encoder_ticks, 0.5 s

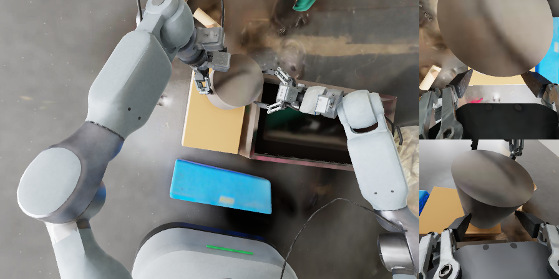R joints -20 70 -20 59 0 2 -58, 566 54 243, 11 75 -65, 96 8 26, 88. L joints 1 -55 43 -50 -16 14 76, 554 184 242, -11 -49 -87, -98 -10 18, 89. Camera 390 285 1029, -2 -16 -99, 23 -96 15
1823,2846,1815,2724,2049,2074,1386,88,2056,1427,2541,1477,1863,2205,2913,89

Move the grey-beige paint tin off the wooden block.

1819,2853,1817,2741,2053,2074,1392,84,2057,1420,2533,1469,1851,2196,2915,84
